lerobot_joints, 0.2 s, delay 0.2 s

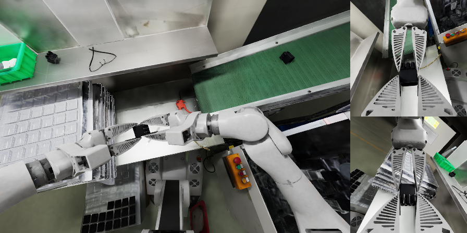R joints -66 -40 -27 -116 2 -4 65, 443 80 430, 10 87 -48, 82 20 53, 40. L joints 131 80 -39 -148 -32 35 -27, 430 119 431, 53 -54 -66, -84 -22 -49, 46. Camera 308 -35 890, 37 2 -93, 0 -100 -2
{"right_j1.pos": -66.4, "right_j2.pos": -39.9, "right_j3.pos": -26.5, "right_j4.pos": -116.1, "right_j5.pos": 1.9, "right_j6.pos": -3.8, "right_j7.pos": 64.6, "right_grip.pos": 34, "left_j1.pos": 131.4, "left_j2.pos": 79.7, "left_j3.pos": -39.0, "left_j4.pos": -147.6, "left_j5.pos": -31.5, "left_j6.pos": 35.1, "left_j7.pos": -26.9, "left_grip.pos": 38}

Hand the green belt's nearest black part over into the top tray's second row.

{"right_j1.pos": -66.4, "right_j2.pos": -39.9, "right_j3.pos": -26.5, "right_j4.pos": -116.1, "right_j5.pos": 1.9, "right_j6.pos": -3.8, "right_j7.pos": 64.6, "right_grip.pos": 53, "left_j1.pos": 131.4, "left_j2.pos": 79.7, "left_j3.pos": -39.1, "left_j4.pos": -147.7, "left_j5.pos": -31.6, "left_j6.pos": 35.2, "left_j7.pos": -27.0, "left_grip.pos": 31}
